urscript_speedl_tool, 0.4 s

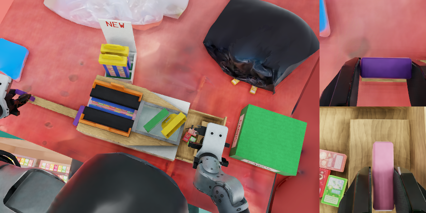R 134 732 88, 17 80 57, 96 0 -29, 14. L -400 737 224, 22 77 60, 94 0 -34, 34. Camera 788, 0 97 25, 100 0 0

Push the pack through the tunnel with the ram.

speedl(in_tool([-0.005, 0.001, 0.009, 0.00, 0.00, 0.00]), a=5) # right
rq_move(255) # right
speedl(in_tool([0.000, 0.001, 0.000, 0.00, 0.00, 0.00]), a=5) # left
rq_move(175) # left
